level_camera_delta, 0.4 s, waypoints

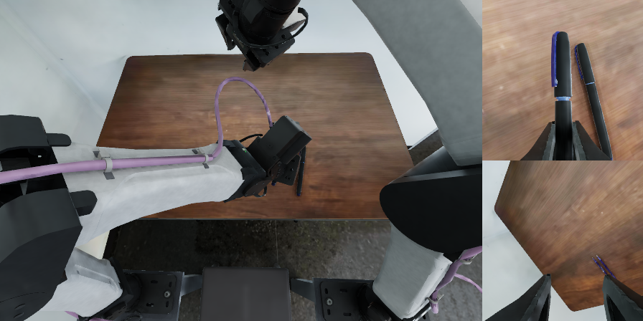R -8 261 336, -31 88 37, 61 48 -63, 39. L 90 485 237, 40 79 47, 89 -21 -40, 12. Camera 555, -2 90 44, 100 3 0

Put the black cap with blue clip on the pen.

R499501499500499499501 L519532511513479519488
